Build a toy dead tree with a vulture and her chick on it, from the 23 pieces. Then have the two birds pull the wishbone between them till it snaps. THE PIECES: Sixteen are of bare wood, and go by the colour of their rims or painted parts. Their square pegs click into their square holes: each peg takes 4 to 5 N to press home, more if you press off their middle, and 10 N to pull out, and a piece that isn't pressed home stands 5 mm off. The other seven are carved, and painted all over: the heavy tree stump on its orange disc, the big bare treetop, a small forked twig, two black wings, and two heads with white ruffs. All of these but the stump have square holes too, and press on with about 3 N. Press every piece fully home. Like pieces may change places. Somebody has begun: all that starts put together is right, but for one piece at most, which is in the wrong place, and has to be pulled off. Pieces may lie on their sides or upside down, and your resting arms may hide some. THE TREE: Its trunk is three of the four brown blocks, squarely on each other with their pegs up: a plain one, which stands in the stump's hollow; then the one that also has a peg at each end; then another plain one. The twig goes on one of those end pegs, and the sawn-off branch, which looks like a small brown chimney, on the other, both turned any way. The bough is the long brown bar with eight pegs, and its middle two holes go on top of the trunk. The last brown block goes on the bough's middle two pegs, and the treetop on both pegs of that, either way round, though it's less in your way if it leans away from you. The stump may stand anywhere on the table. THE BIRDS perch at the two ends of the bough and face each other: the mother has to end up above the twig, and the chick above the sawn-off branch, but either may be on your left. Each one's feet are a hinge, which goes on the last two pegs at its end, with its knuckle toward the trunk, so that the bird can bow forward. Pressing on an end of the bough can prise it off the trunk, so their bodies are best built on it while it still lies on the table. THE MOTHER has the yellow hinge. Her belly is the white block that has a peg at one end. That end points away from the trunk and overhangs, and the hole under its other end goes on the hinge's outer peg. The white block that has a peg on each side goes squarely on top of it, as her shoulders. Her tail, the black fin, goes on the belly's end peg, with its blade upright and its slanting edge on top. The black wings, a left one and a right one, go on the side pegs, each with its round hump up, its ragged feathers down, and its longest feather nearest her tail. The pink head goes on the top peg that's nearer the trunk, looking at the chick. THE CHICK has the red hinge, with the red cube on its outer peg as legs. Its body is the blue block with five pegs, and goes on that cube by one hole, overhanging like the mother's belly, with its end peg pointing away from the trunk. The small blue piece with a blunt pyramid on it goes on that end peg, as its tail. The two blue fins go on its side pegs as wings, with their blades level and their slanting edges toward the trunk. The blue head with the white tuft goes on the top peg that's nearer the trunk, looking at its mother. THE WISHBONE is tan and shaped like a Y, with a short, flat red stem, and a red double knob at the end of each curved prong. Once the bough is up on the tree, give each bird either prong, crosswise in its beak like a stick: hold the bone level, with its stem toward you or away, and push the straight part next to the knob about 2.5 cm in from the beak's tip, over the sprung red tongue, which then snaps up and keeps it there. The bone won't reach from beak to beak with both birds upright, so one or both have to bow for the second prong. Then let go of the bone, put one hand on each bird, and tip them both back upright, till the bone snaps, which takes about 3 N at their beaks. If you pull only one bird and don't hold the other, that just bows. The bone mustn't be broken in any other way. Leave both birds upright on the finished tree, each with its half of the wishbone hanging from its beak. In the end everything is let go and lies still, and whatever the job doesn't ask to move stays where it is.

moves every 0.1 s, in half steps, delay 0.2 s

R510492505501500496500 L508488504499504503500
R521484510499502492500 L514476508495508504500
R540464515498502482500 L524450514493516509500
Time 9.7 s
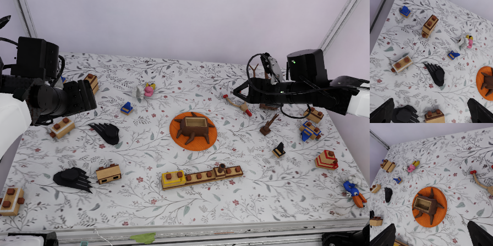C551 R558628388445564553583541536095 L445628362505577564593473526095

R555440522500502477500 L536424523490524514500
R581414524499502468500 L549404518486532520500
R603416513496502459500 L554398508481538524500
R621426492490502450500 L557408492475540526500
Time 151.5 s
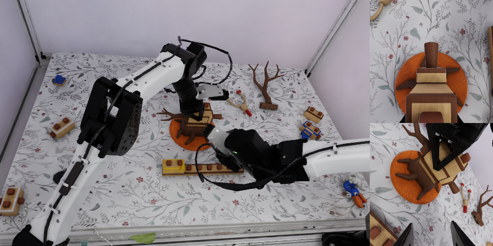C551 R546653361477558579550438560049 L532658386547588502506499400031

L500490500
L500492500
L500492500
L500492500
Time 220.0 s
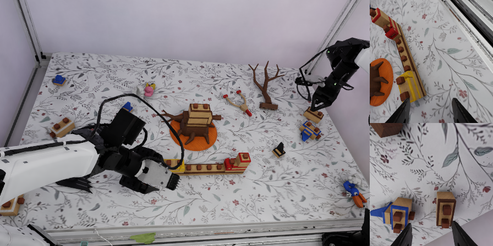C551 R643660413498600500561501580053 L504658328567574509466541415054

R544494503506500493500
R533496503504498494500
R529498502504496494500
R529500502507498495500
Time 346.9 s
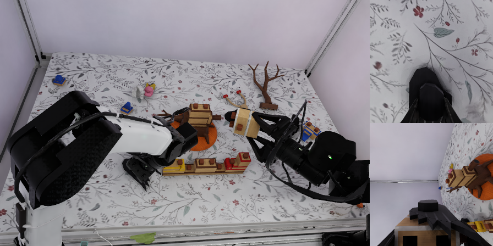C551 R556622355437516576513599490074 L486673347467588533565496576029

L490502495
L490502495
L490502495
L490502495
L490502495
L492502496
L494502496
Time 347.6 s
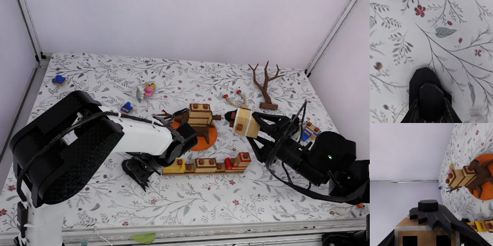C551 R556622355437516576513599490074 L485673347466588532564497577029

L497502497
L497502497
L497502497
L497502497
L497502497
L497502497
L497502497
L497502497
L497502497
L497502497
L497502497499500503524
L497502497499500503524
L500500500500500500519
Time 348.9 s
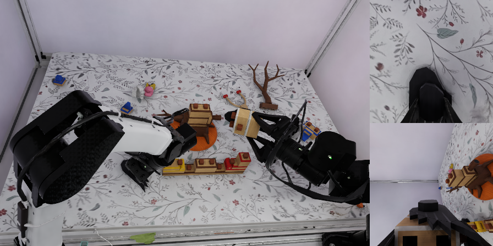C551 R556622355437516576513599490074 L484674347465588532564498577031

L513492512506500493500
L520480508506500493500
L525466504506500493500
L529448498500498489500
L532428495494496485500
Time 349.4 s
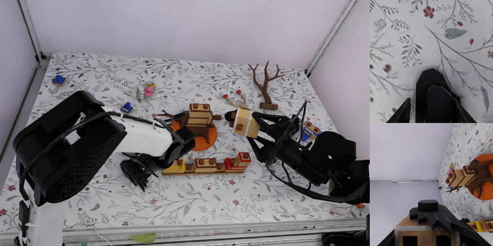C551 R556622355437516576513599490074 L482674345462588529564502577052

L533428503485496471500
L527434505477494460500
L520448508469496450500
L515456512467500446500
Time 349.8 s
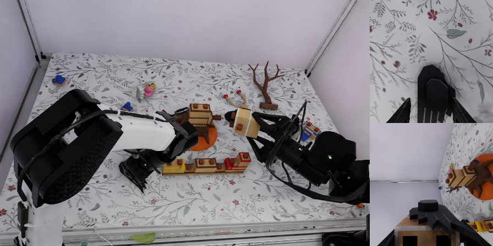C551 R556622355437516576513599490074 L483669344463590523563506578052

L524460514470506443500
L534458517478510440500
L541466519488512449500
L543474518498512458500
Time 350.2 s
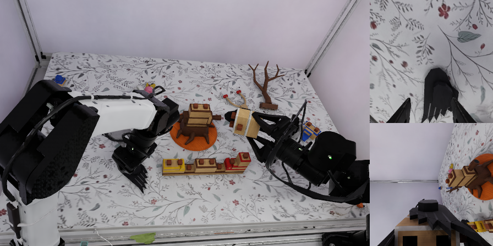C551 R556622355437516576513599490074 L479667344478597504559510580052

L545480518502510465500
L544482520506508470500
L538480522510506475500
L534480524511504479500
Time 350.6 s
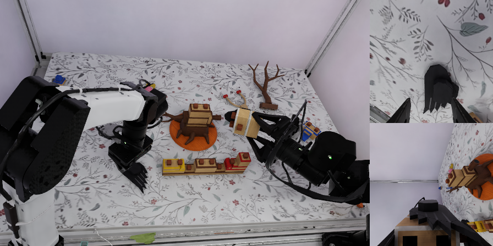C551 R556622355437516576513599490074 L480667344490599496561509579052

L532480522512504481500
L530480523513504483500
L527480522513504483500
L525480521512502485500
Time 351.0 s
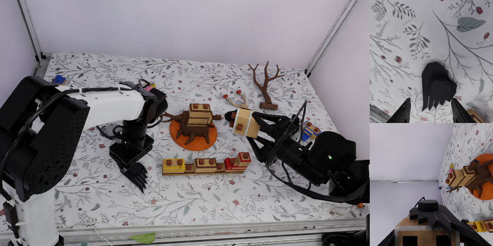C551 R556622355437516576513599490074 L481667344493600496562507578052

L518482515509502488500
L510488509504500494500
L505496507
L501498504
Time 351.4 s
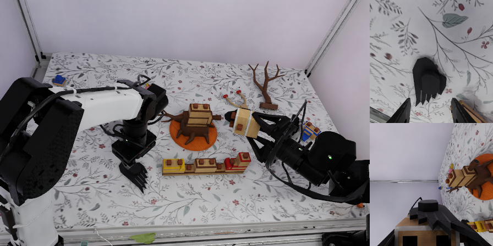C551 R556622355437516576513599490074 L484665346500600500564500577052

L501498504
L501498504
L501498504
L501498504
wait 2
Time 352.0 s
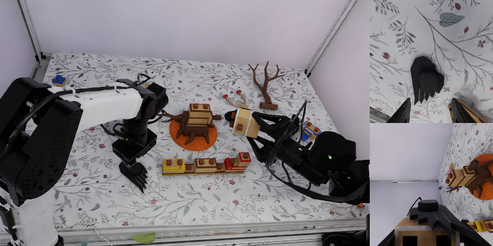C551 R556622355437516576513599490074 L485665347501600501564499577052

L497504497
L497504497
L499504496
L498520490
L499532485
L498536484
L496542484
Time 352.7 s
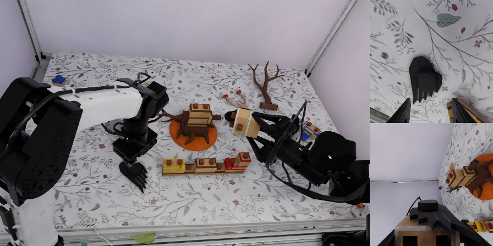C551 R556622355437516576513599490074 L485664347501600502564498577052

L498540490
L500538494
L502536495
L502530495
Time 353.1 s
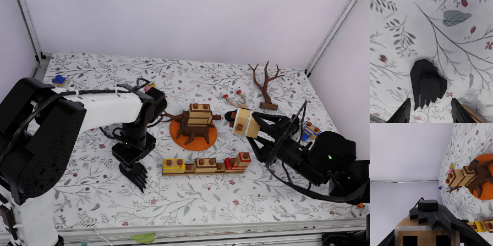C551 R556622355437516576513599490074 L484669346500600501564499577052

L502530495
L500530494
L499530492
L498524490
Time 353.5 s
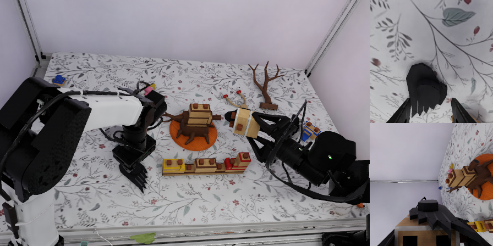C551 R556622355437516576513599490074 L484671347501600501564499577052

L498518490
L499514492
L498514490
L498514490
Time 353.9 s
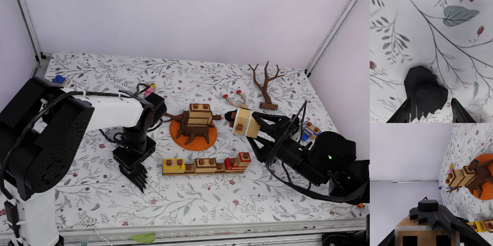C551 R556622355437516576513599490074 L484673347501600501564499577052

L498512490
L500508494
L503504497
hold
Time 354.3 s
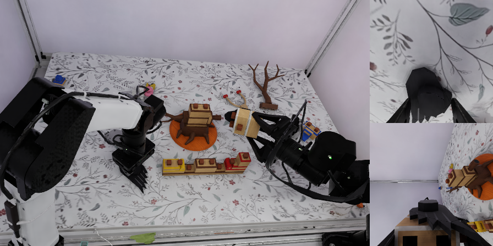C551 R556622355437516576513599490074 L484674346500600501563499578052

hold
hold
hold
L498500501500502500466
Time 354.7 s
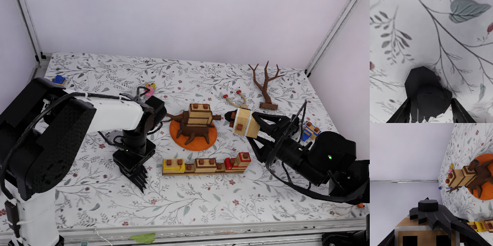C551 R556622355437516576513599490074 L484675346501600501563499578052

L498500501500502500466
L498500501500502500478
L498500501500502500489
L500498500500502500489
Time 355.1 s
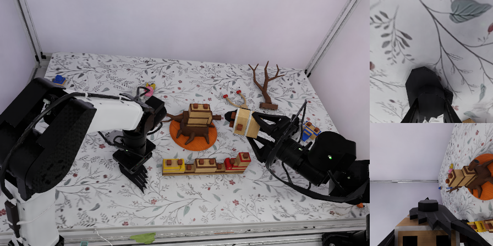C551 R556622355437516576513599490074 L484675345501600501563499578029

L500498500500500500489
R504498501501504502490 L501484502
R511496502499508504490 L501470504
R522494503499514509490 L502442506
R536492504499520515490 L505412507
R546488504501526519490 L517394517511504496490
R548480504502528523490 L527384520519506495490
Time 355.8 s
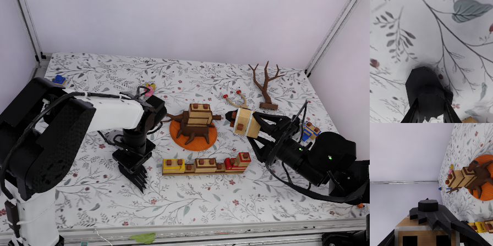C551 R557622355439516577512599489074 L484673345500600499563501578029

R548476504503528525490 L530390519523508494490
R551478505501530525490 L541398523530510493490
R555480503501530525490 L543404529533508492490
R552484502500528523490 L541414530533506492490
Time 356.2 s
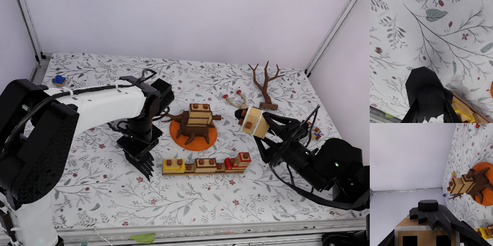C551 R563621356446511584503599489074 L489660348504600507565493575029

R549486499500528523490 L547412534537506491490
R548488497500528523490 L552406538542506487490
R543490495499524522490 L550410537540504487490
R530492489498520518490 L559404540544502482490
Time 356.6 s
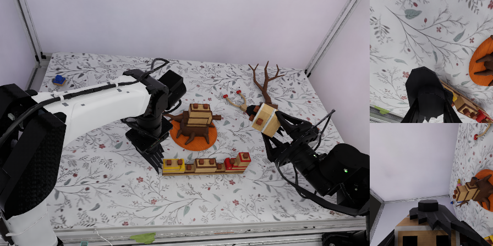C551 R569619356456506589492599490074 L495651350507598518570482570029

R517490481498516513490 L565398542547502478490
R508492480499512509490 L559404540545500477490
R506496487498510507490 L565398538548500474490
R507498495499508504490 L569392538550500469490
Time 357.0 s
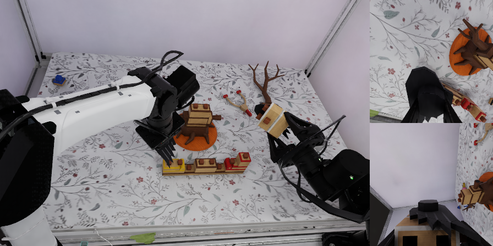C551 R573618354462503592484598491074 L503643353513594531572470563029

R507498502499508503490 L562402535545500473490
R504500501 L569398532548500468490
L574398528549500465490
L561410527542498470490
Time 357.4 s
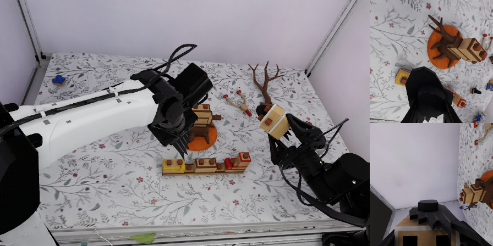C551 R573617353464501593482598491074 L512635354522587544571455554029

L564412517543498465490
L565414515543498461490
L574414505547498455490
L583408499550500450490
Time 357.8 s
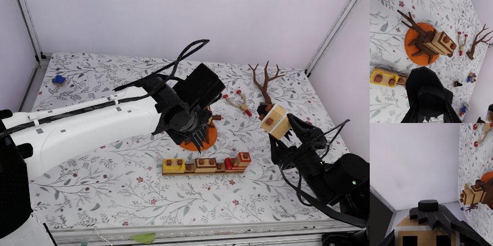C551 R574617353465501594481598491074 L521628355532577555567440544029

R496502501 L579404495550498444490
R496500499 L572404493548496440490
R496498499 L563402486547496436490
R497496499 L558396479545496432490
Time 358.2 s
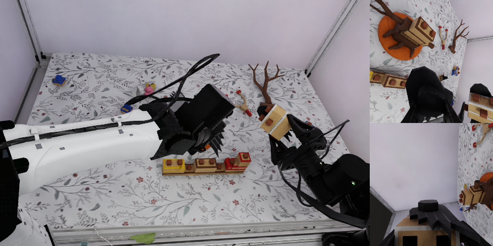C551 R574618353466502594482598491074 L531625351545562565559425531029

R498496501 L550392473540496430490
L543388472538496429490
L541394483530494438490
L540402494525494446490
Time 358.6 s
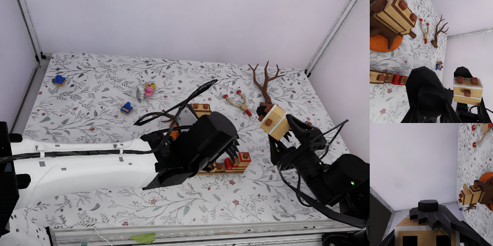C551 R573618353465502594482598491074 L539623345557542571544412518029

L543414506518492457490
L543438514514492467490
L546452515510494475490
L549444516509496478490
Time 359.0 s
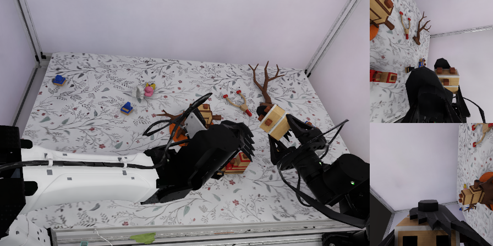C551 R573618353465502594482598491074 L545618342562527573529405510029

L548434514510496475490
L548432514510496475490
L547440511509496478490
L543446512507496478490
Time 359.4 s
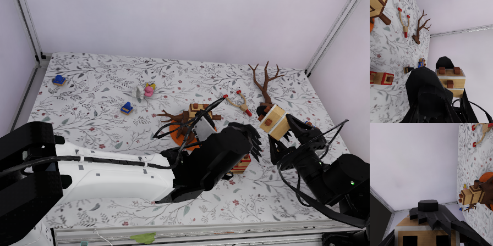C551 R573618353465502594482598491074 L551619344562526574528405510029

L531444510507496478490
L529442509507496478490
L527442509507496478490
L529440509509496478490
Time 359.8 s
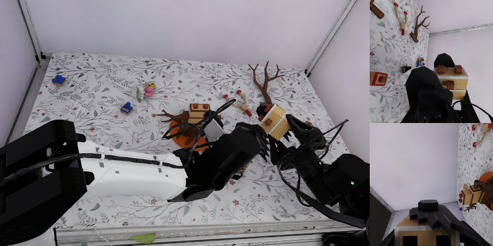C551 R573618353465502594482598491074 L555620345562525574528404510029

L528444507508496480490
L528444507508496480490
L528444507508498480490
R495498498 L530444506508498480490
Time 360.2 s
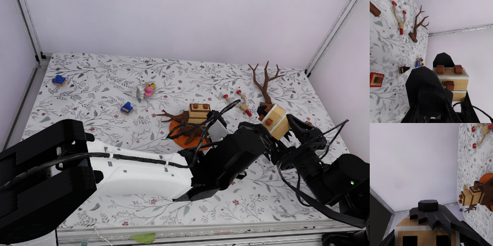C551 R574618353467502594482598491074 L558620346562525575527404509029

R492498495501494502490 L529446502506500481490
R489498493501492502490 L528444500506500481490
R488498491499492503490 L525444499506502481490
R488498491499492503490 L523444500506502481490
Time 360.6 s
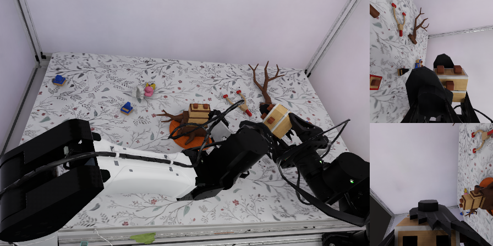C551 R575618354470502595483598492074 L559620347560524576527404509029

R488498491499492503490 L523446500505502479490
R489498493499492503490 L525444499507502478490
R489498493499492504490 L523444498507502478490
R489496493499492504490 L523444498507502478490
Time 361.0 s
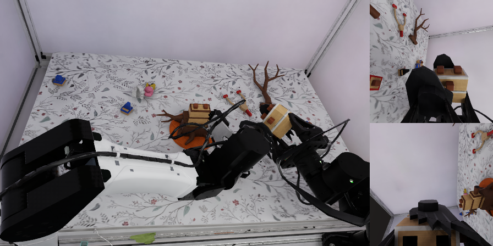C551 R576618354470503595483598492074 L559620347560525576528404509029

R489494493499492504490 L523444498507504478490
R489494493499492504490 L523442498507504478490
R489496493499492504490 L521444499507504478490
R487496494499492504490 L521446499507504478490
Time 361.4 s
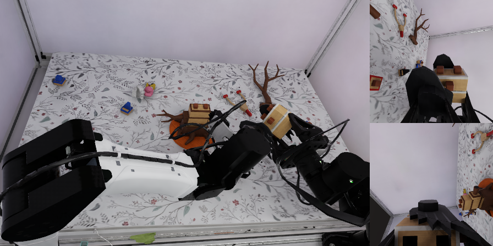C551 R576618354470503595483598492074 L559620347559525577528404509029

R487498494499492504490 L521446499507504478490
R487496494499492504490 L521446499507504478490
R487496494499492504490 L521446499505504479490
R487498494499492504490 L521446499507504478490
R500500500500500500490 L500500500500500500490
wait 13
L494498502
L486496503
L475496503
L464494500
L456492497
R508500504 L451490499
R516500509500510500490 L452488503
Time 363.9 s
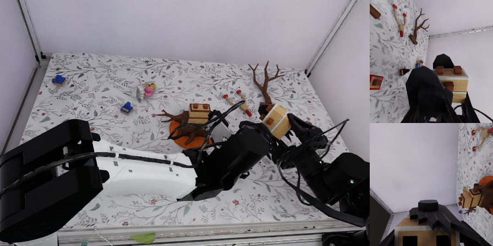C551 R574618353467503594483598491074 L558620346560525576528404509029

R521502511501512497490 L453488506
R521502511501512497490 L464478507502496495490
R519502512501512496490 L473472508501496491490
R519504510501510496490 L481462511501496485490
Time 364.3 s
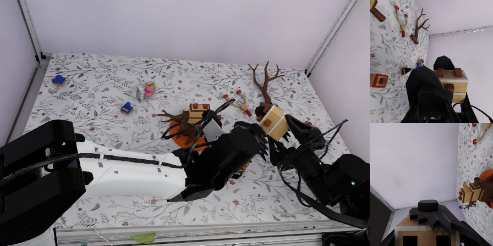C551 R572618352464502593482598491074 L554620346561525575527404510029

R514504508501508496490 L485456512501498478490
R508504504501504496490 L488450513502498476490
R503504501 L490446512501498474490
R500504500 L487454511501498480490
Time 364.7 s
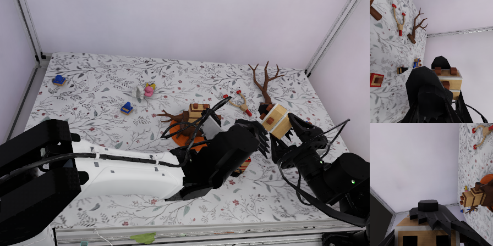C551 R575618354468502595481598492074 L554617346563522575522403510029

R499504498 L484464510502496487490
R499504498 L482470509503496490490
R499504498 L482472509504496492490
R499504498 L482472509504496494490
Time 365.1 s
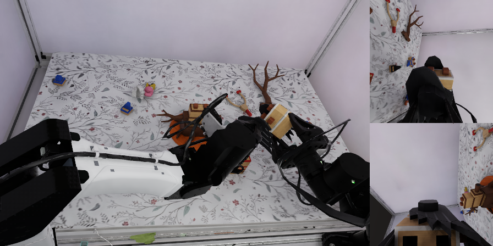C551 R575618354469502595482598492074 L555615346564518574516402510029

R499504498 L482476509502496495490
R499504498 L483478506502496495490
R499504498 L487486505
R499504498 L492500501
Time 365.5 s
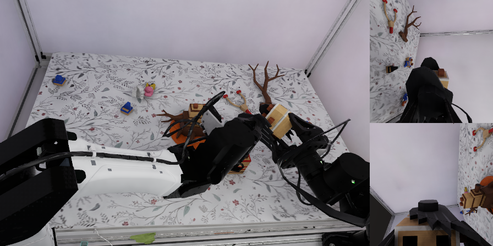C551 R575618354469502595482598492074 L554612347564516575513401509029

R499504498 L496512501
R500504500 L498518501
R499504498 L498512501
R500504500 L500510500
